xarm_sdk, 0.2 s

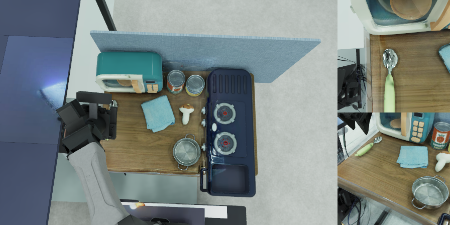R 338 198 112, 49 -1 -87, -5 -100 -2, 55. Camera 223 -22 894, 22 1 -98, 5 -100 0
arm.set_servo_cartesian([337.6, 197.9, 112.2, -178.8, -29.1, -3.3])
arm.set_gripper_position(631)

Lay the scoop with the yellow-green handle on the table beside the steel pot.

arm.set_servo_cartesian([333.0, 200.9, 87.0, -180.6, -27.7, -3.1])
arm.set_gripper_position(626)
